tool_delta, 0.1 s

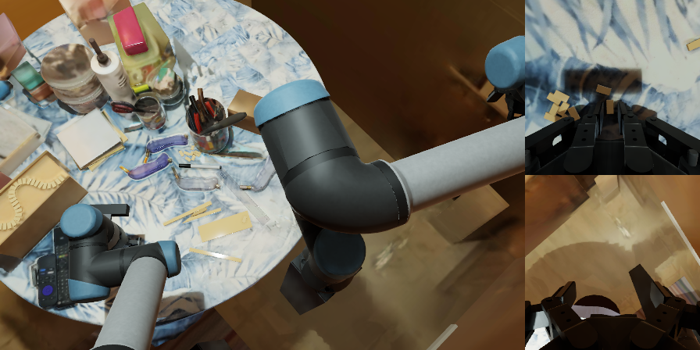R 521 768 446, 0 100 0, 4 0 -100, 85. L -372 1072 215, 0 100 0, 100 0 2, 18. Camera 1106, 0 93 37, 100 0 0

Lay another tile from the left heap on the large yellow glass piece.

R500500500 L498499507500499500501
